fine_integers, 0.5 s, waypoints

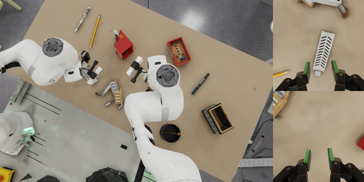R 455 -130 136, 6 9 -99, 99 -13 4, 35. L 389 190 60, 3 -8 -100, -99 11 -4, 45. Camera 275 -137 1181, 11 6 -99, 43 -90 0
45457,-13036,13587,-23392,-20490,-1540,3483,38869,18957,6008,20769,-23200,1234,4522

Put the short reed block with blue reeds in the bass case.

44165,-6752,15471,-16092,-24061,2124,3574,36426,13214,7279,28180,-17241,2676,4444
